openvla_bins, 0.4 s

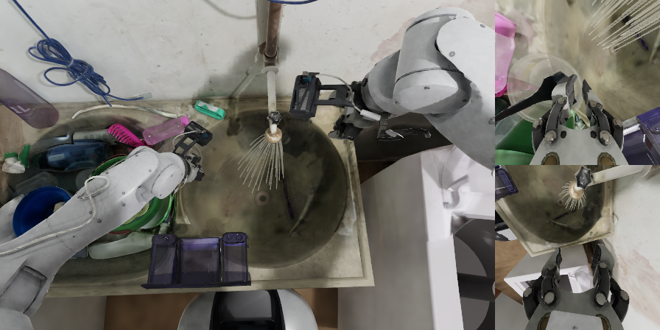R 175 -88 580, -19 13 97, 21 -96 17, 60. L -145 8 846, 21 -3 98, 84 52 -16, 8. Camera 854, 0 -30 -96

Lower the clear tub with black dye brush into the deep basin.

159 140 122 122 122 165 127 137 122 104 128 127 129 0
